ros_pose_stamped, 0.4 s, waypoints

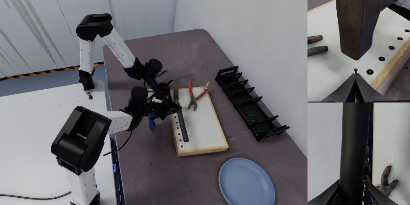R 396 -35 134, 98 -10 -20, -19 9 -98, 21. L 393 40 73, 48 -79 -37, -85 -52 1, 0. Camera 209 -374 719, 13 55 -82, 97 -23 0
right_pose: {position: {x: 0.3960, y: -0.0350, z: 0.1340}, orientation: {x: -0.499, y: 0.591, z: -0.456, w: 0.440}}
right_gripper: {position: 0.0206}
left_pose: {position: {x: 0.3929, y: 0.0403, z: 0.0730}, orientation: {x: 0.722, y: -0.403, z: 0.488, w: 0.277}}
left_gripper: {position: 0.0004}

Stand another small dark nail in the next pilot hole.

right_pose: {position: {x: 0.3960, y: -0.0350, z: 0.1320}, orientation: {x: -0.500, y: 0.592, z: -0.457, w: 0.437}}
right_gripper: {position: 0.0000}
left_pose: {position: {x: 0.3909, y: 0.0408, z: 0.0630}, orientation: {x: 0.723, y: -0.407, z: 0.484, w: 0.277}}
left_gripper: {position: 0.0000}
